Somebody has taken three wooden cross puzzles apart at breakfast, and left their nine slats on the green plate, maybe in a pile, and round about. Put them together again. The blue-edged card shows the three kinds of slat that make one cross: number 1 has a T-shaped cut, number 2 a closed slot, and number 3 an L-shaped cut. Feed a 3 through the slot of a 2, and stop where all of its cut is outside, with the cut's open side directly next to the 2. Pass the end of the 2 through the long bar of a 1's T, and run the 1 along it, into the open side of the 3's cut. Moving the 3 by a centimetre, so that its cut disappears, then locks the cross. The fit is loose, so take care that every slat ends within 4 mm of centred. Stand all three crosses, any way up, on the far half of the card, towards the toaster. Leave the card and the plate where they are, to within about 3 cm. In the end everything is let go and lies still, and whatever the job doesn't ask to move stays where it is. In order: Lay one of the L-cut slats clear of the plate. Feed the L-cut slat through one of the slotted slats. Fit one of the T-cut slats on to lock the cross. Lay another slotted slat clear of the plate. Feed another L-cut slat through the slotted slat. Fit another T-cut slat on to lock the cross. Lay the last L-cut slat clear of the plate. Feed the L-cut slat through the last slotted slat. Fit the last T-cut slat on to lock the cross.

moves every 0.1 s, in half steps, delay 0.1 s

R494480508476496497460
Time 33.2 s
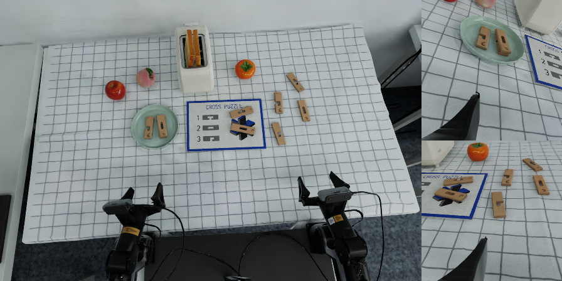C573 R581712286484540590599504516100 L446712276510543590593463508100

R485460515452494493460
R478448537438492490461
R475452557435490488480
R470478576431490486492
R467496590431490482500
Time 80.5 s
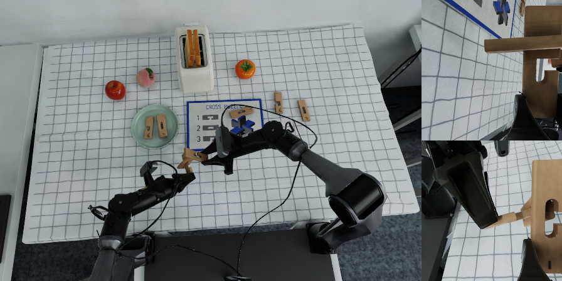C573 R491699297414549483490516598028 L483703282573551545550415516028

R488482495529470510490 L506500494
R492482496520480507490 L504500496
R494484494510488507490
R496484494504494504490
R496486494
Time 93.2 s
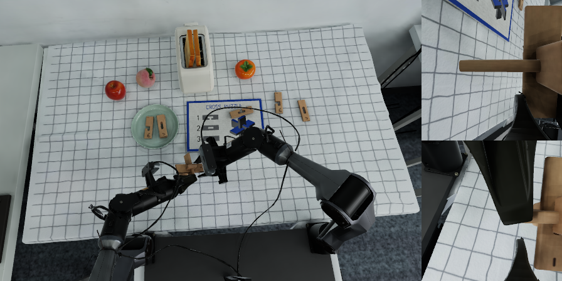C573 R488704290430568478472501596040 L484702281575551542550415514028

R587460551495516490506
R586500581489532477500 L489520509501510518490
R582530601488546471500 L479540521502518538490
R584546611486554467500 L466552530507526554490
R586556615484558467500 L458560534509528561490
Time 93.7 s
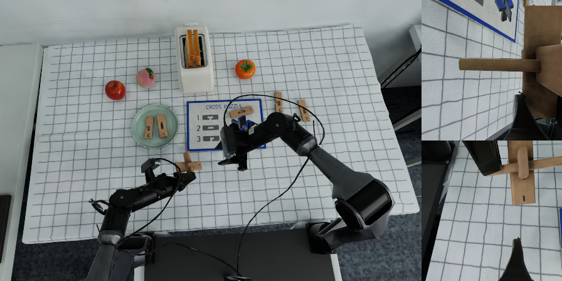C573 R505701301435574484488510599045 L482704283571558540559420510028

R592560615484560467500 L456558540511532561490
R596558616486562469500 L454554541511532561490
R604554610488562471500 L453550545513534559490
R608552606490564471500 L451548549513536557490
R614548603491564473500 L453546549513540557490
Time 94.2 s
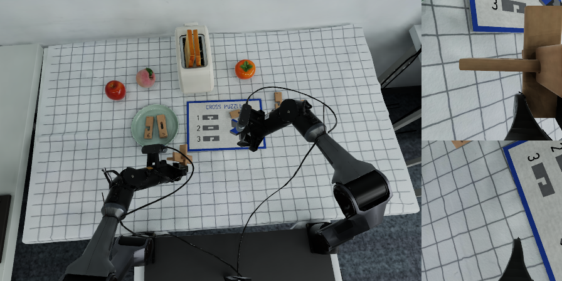C573 R525711319450586496529522593045 L473715292551580531586449490028

R616546601493564474500 L455544550513542555490
R623544595495564474500 L457538554515542553490
R625542591495564476500 L459532560517542553490
R631540584497566476500 L464524568521542551490
R634538578497566476500 L466518574523544549490
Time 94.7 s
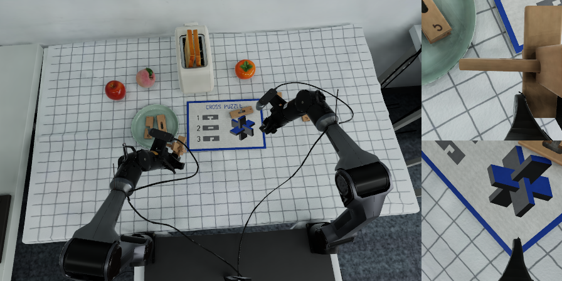C573 R548720334467594506568519571045 L465722303529592528591483461028

R638536572499566478500 L473514583525544548490
R642534568501564478500 L477510589527544546490
R645530560503564478500 L487508593528546544490
R647528556503564478500 L493506596530546544490
R622534545505552482500 L504502598530548542490
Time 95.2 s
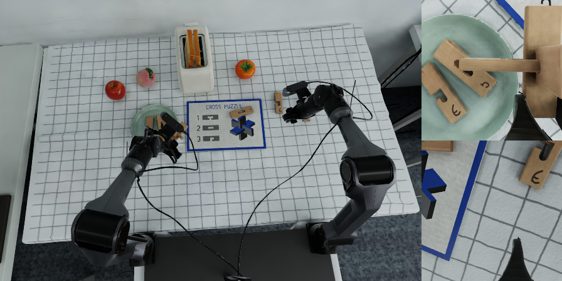C573 R574727344487598511593509534045 L460725321511592537575517436028

R596540538505540486500 L512500603532548540490
R556530529507522490500 L526498606534550536490
R531520522506512494500 L538496606536550534490
R517510519506506496500 L549502597534548530490
R513508515504504498500 L555508587533544526490
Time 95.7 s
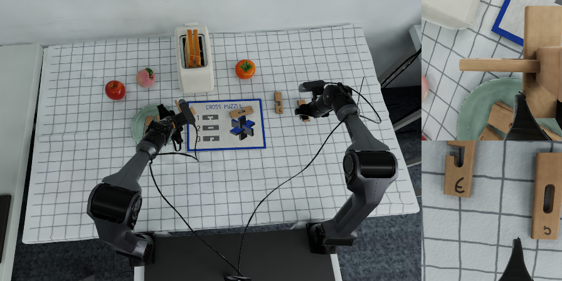C573 R587732347496599513599502515045 L463727342504584554543547423028

R513508513 L539524556523530515490
R513508513 L524536529514516507490
R511506513 L511536511506506500490
R507502510 L508534500
R504498508 L506524494
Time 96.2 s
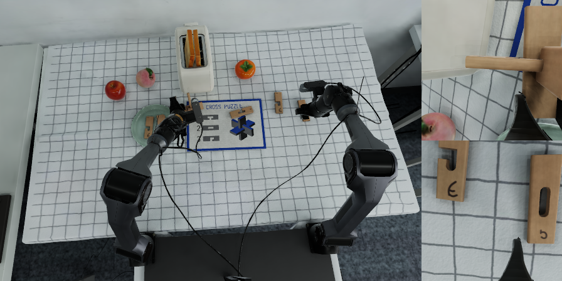C573 R589733348497599513599501514045 L468732352505578563525560424028

R500496506 L504516492
R500496504 L510508493497502516490
L516502493494500532490
L522498493491500546490
L522494495493498552490
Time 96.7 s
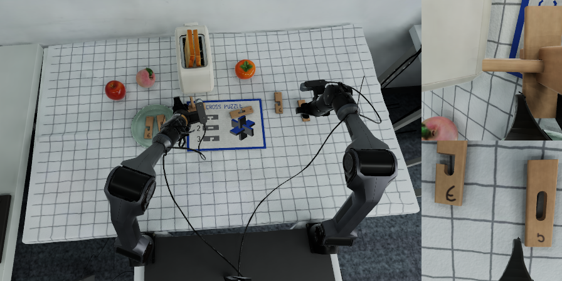C573 R589733349497599515599501513045 L471732352500578563519562424028

L520496495493498554490
L518498495493498554490
L516498495493498554490
L516498495493498556490
L510502495494500540490
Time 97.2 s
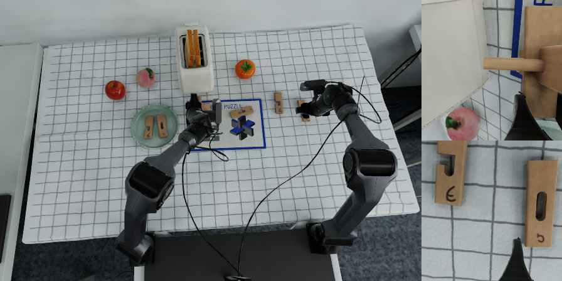C573 R589733349497599515599501513045 L477729353473575560499562422028

L502506494497500524490
L494508494497500512490
L492508496498500508490
L494508496498500506490
L492508496498500506490
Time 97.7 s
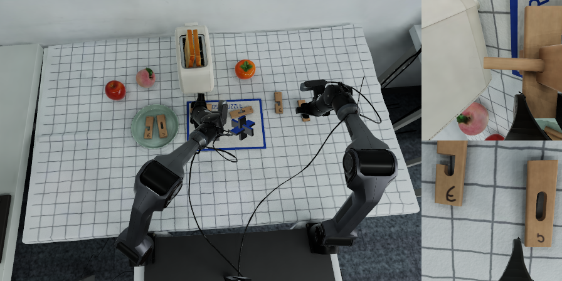C573 R589733349497599515599501513045 L478728353465573559491560421028

L492508496
L494508496
L494508496
L494508496
L494506496
L494506496
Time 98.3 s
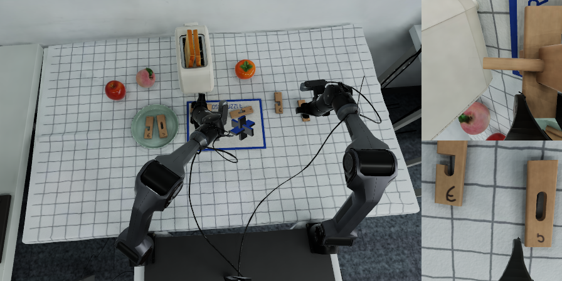C573 R589733349497599515599501513045 L478728353464572559490560421028

L494506496
L496506496
L496506498
L496506498
L498504496
L500504496
L498504498
R500516500502498498500 L498504498
R502528502504498498500 L498504498
R502536502 L500504498
R500536500504500498500 L498504498
R500526500 L498504498
R500522500 L498504498
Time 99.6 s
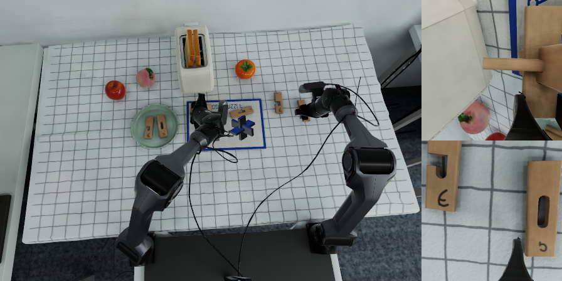C573 R589737350498599517599500513045 L478728353464572559490560421028

R498520498 L500504498
R498524496 L500504498
R498526496 L500504498
R498524496
R496518496
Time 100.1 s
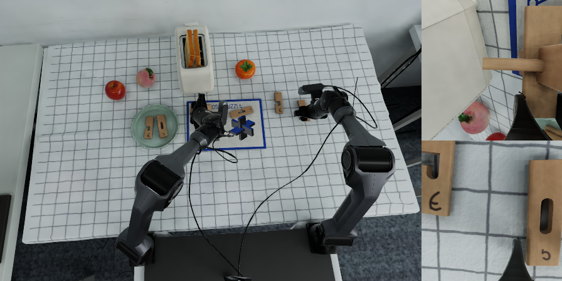C573 R590740350498598518599499513045 L478728353464572559489560421028

R496512496 L500504498
R498508496
R498508496
R498508496
R498506496
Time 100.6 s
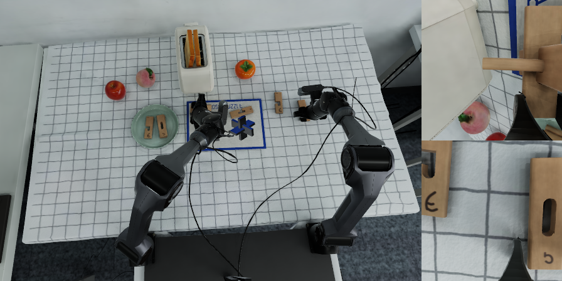C573 R590741350499598518599499513045 L478728353464572559489560421028

R498504498
hold
hold
hold
R500500500500498498460 L500502498500500500528
R500500500500498498460 L500502498500500500528
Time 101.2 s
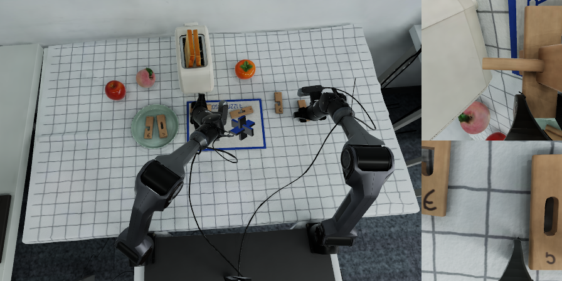C573 R590742349499598518599499513038 L478728353464572559489560421030

R500500500500500500469 L500502500500500500523
R500500500500500500473 L507482510506500496500
R500500500500500500473 L511474513508500494500
R500500500500500500473 L511474513508500494500
L509476513506500494500
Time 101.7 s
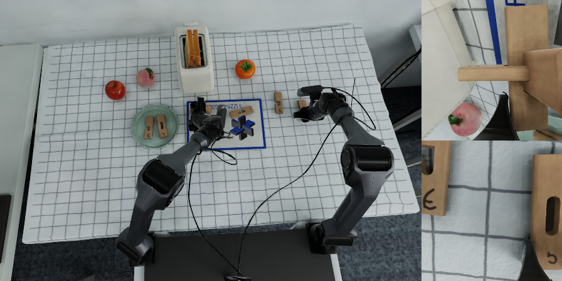C573 R590742350499598518599498514028 L477732351461573556488557418055

R500468500 L510454493506500494500
R500436500 L512434469
R470422494498484500490 L495428450500496496490
R440418491500468500490 L476438437494492496490
R401444478498444498490 L430460432485480487495
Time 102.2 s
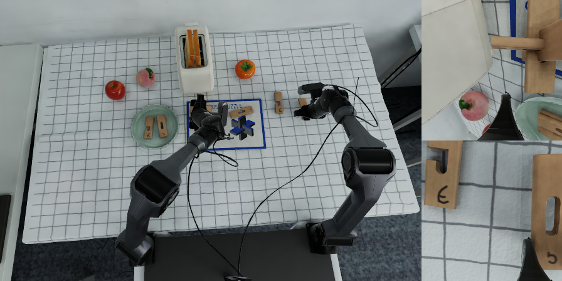C573 R588736349499599516598499517028 L477721348463572559493561421048

R378468469498430498490 L394478432481470479500
R368482458498424498490 L372488429480462471500
R369488450496422500490 L366492424480458467500
R375492439496422500490 L381492413484458459500
R380492433496422500490 L391492404489456455500
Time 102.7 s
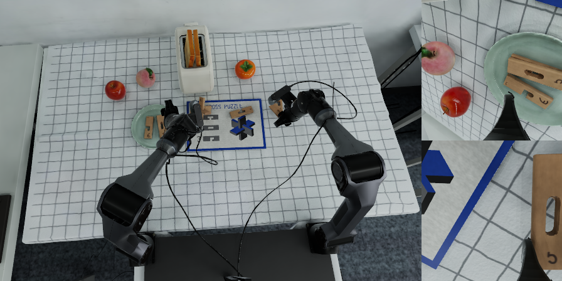C573 R564732343493599513578497562028 L455714333465584541524550417046

R384490425496422500490 L408492397495456452500
R386490421498422502490 L418492391499454448500
R393490414498422502490 L436492392507452446500
R397490410498420502490 L448492393513450447500
R405490404498420502490 L466492402519450449500
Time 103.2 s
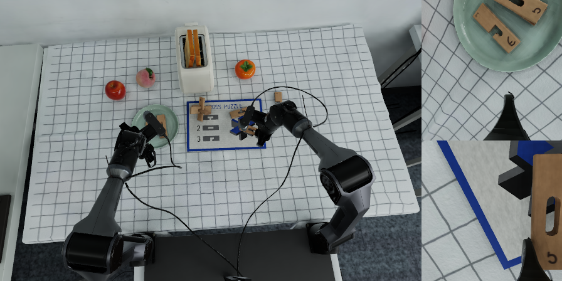C573 R540733328488599506534498594028 L436711311483594530566533433046

R410488401498422502490 L475492410525450451500
R418488395498422504490 L484492421531450454500
R422488393498422504490 L490492429535448456500
R439506406496434504490 L493494444540448460500
R454522423496446504490 L495494454544448464500
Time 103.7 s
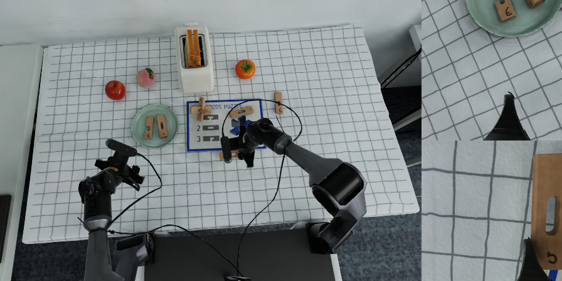C573 R522733309486599498479499598028 L431708291500589545594515470046

R475534452498470504490 L492496463548448471500
R489540477498486502490 L490496469550446475500
R494536494 L491498483533464486500
R496530498 L494500496516482493500
R496516500 L494502502506494498500
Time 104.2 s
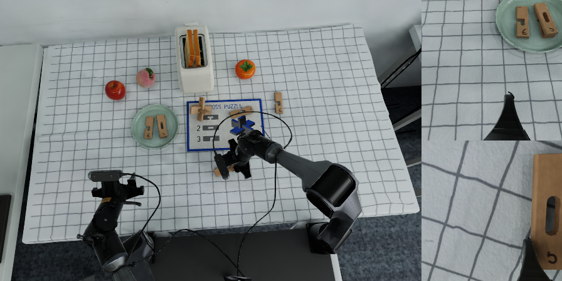C573 R518740301486599494461501592028 L430707284496573569600500506046

R498506500 L496504502
L496504502
L496504500
L498504500
hold
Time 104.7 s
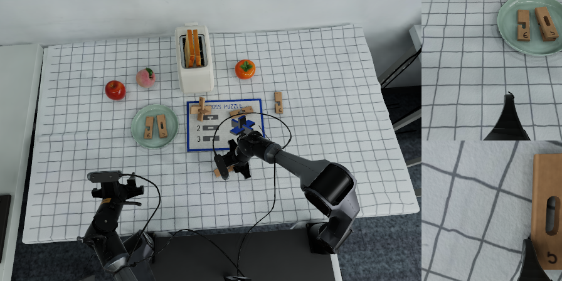C573 R518741301486599494461500592028 L430707284496572570600500507046

hold
hold
hold
hold
R500502500500500500519
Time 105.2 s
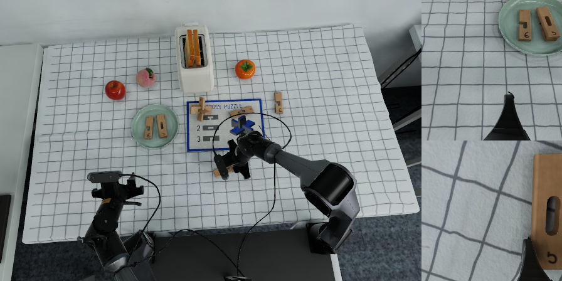C573 R518741301485599493461501592028 L430707284495571570600500507046

R500502500500500500519
R500500500500500500515
hold
hold
hold
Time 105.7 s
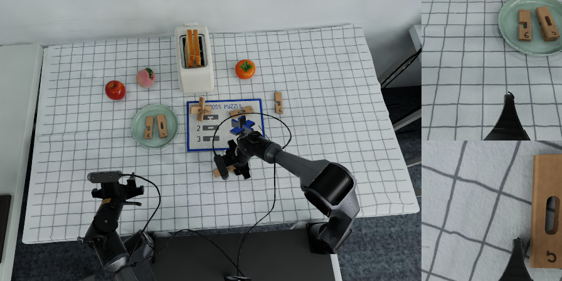C573 R518741301485599493461501592045 L430707284495571570600500507046

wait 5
L529500522488522499500
L558500541476546497500
R500464500 L581504557466560498500
R500426502 L591508559464564502500
R508418529502524500500 L609520554461566508500
R519424555502544498500 L619526549463566512500
